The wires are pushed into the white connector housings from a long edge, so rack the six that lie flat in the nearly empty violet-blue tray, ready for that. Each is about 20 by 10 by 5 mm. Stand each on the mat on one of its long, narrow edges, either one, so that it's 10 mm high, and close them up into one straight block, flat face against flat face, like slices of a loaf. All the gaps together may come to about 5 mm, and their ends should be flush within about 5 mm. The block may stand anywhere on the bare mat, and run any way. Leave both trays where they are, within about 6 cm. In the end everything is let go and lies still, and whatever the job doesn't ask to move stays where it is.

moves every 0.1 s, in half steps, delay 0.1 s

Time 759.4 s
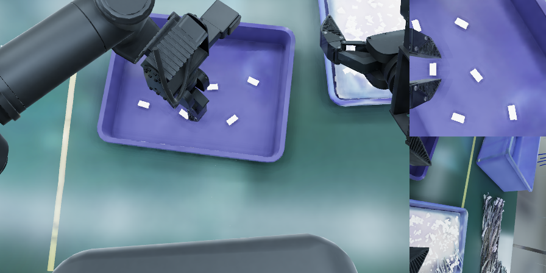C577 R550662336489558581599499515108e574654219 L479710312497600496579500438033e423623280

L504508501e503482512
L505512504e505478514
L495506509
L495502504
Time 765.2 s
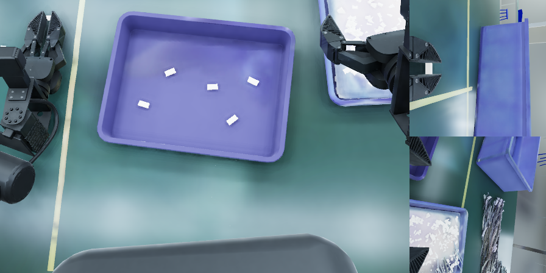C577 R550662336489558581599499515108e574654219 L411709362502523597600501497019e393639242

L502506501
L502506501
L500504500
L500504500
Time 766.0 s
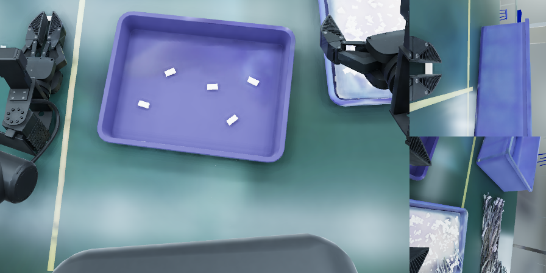C577 R550662336489558581599499515108e574654219 L411710363502522597600501497019e394640242

L500500500500500500490
hold
hold
hold
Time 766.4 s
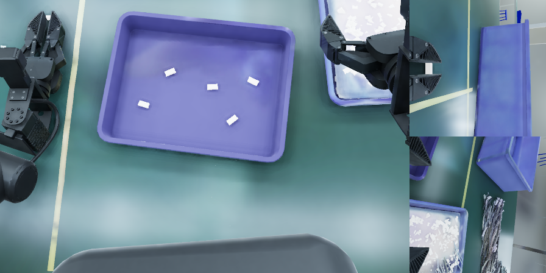C577 R550662336489558581599499515108e574654219 L411710363502522597600501498019e394641242

hold
L503502500500500500515
L501502498500500500515
L501500498500500500513
L500500500500500500506
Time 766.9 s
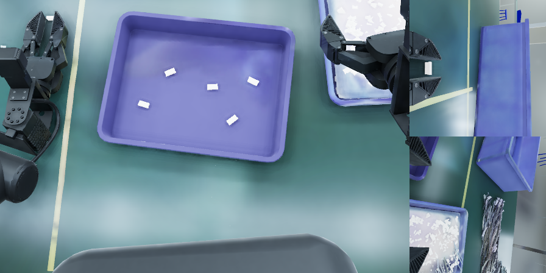C577 R550662336489558581599499515108e574654219 L411710363502522597600500498030e395641242

hold
hold
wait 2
L501488493497500500500
L503474487494500501500
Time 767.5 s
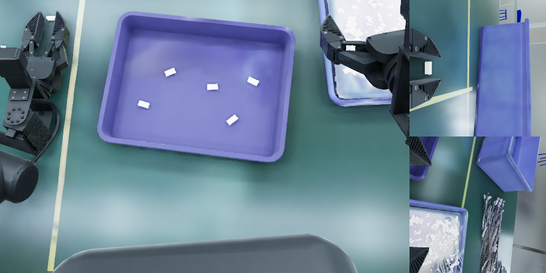C577 R550662336489558581599499515108e574654219 L411709363502523597600500498033e393639242

L518448471479502504500
L521458473481502505500
L535432469478506506500
L557448440455506508500
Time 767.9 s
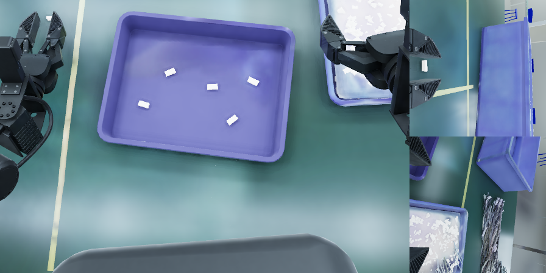C577 R550662336489558581599499515108e574654219 L414702356501539592600504497033e380626240

L577434433446508511500
L597454434444510510500
L600466441445512508500
L598478442445512508500
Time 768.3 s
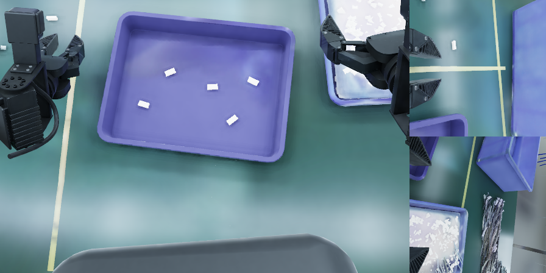C577 R550662336489558581599499515108e574654219 L427697341500571570599509491033e374615243

L597480444447512507500e551520575
L596490445445512505500e567528583
L592500447445512505500
L577520456446512504500
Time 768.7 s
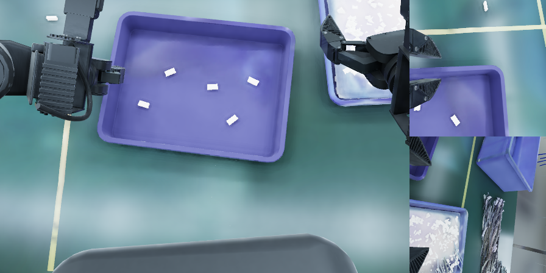C577 R550662336489558581599499515108e574654219 L447697326500594534597508479033e384618258

L565540459445512503500
L538546474456510504500
L524544488469508504500
L510532497486502502500
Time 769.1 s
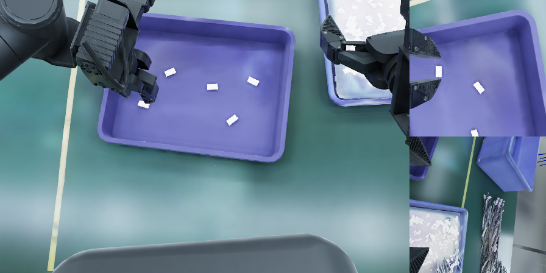C577 R550662336489558581599499515108e574654219 L458705318499600499595501469033e401620272

L504520501
L499508502e502490507
Le501488508
L498496503
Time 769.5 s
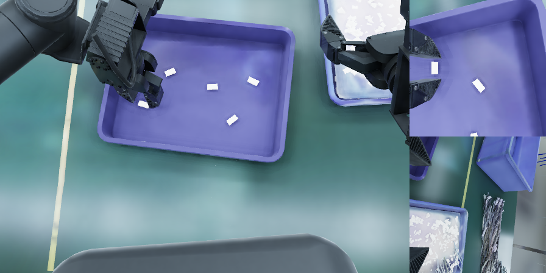C577 R550662336489558581599499515108e574654219 L459709318499600495595500469033e406620275

hold
hold
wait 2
L502506501
L504512501
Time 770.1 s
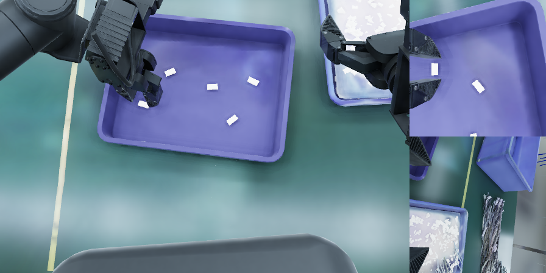C577 R550662336489558581599499515108e574654219 L459708318499600496595500469033e406619276

L502512501
L504514498497502500500
L503516500
L504512501
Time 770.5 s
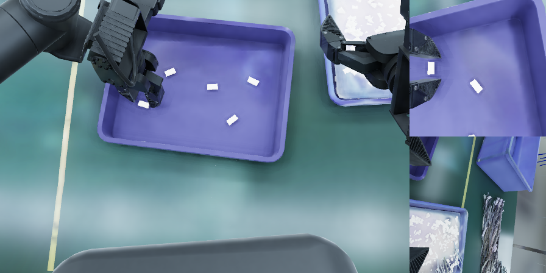C577 R550662336489558581599499515108e574654219 L460711318499600495595499468033e407620276

L500508500
L500506497
L499508494
L499508494
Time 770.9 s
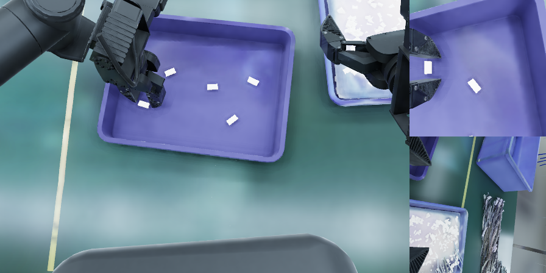C577 R550662336489558581599499515108e574654219 L460712318499600495595499468033e408620276

L499508494
L499508494
L500500500
hold
